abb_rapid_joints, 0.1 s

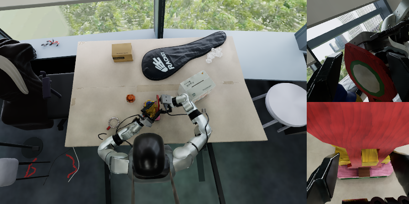R joints -60 -54 47 16 41 12 68, 303 -56 97, -5 84 -54, 100 4 -4, 64. L joints -31 40 -47 -26 -4 -3 15, 274 -46 191, 57 -75 33, -54 -65 -54, 54. Camera 3 -15 1039, 33 -2 -94, -6 -100 0
T_ROB_R: MoveAbsJ [-60.4,-54.1,46.5,15.5,41.2,11.5,67.7], vmax, fine, tool0;
T_ROB_R: g_MoveTo 64.5;
T_ROB_L: MoveAbsJ [-31.4,39.5,-46.5,-25.9,-4.2,-3.0,15.2], vmax, fine, tool0;
T_ROB_L: g_MoveTo 54.2;

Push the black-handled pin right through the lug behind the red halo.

T_ROB_R: MoveAbsJ [-60.4,-54.5,45.7,14.8,41.4,11.0,67.2], vmax, fine, tool0;
T_ROB_R: g_MoveTo 66.3;
T_ROB_L: MoveAbsJ [-31.4,39.6,-46.5,-25.9,-4.2,-3.0,15.1], vmax, fine, tool0;
T_ROB_L: g_MoveTo 53.7;
